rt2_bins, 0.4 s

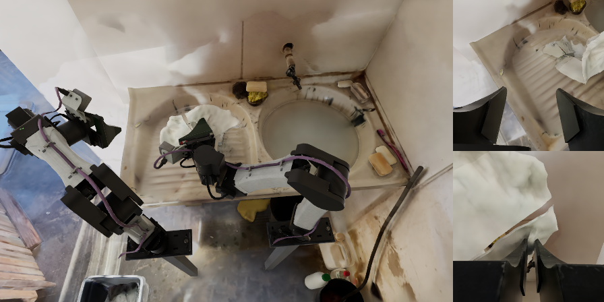R 301 62 240, 96 29 -1, 5 -12 99, 9. L 305 335 268, 76 -57 -33, -60 -80 0, 71. Camera -184 13 894, 50 -3 -86, -8 -100 -2

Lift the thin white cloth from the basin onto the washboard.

0 128 128 128 128 128 128 255 156 119 105 131 133 112 96
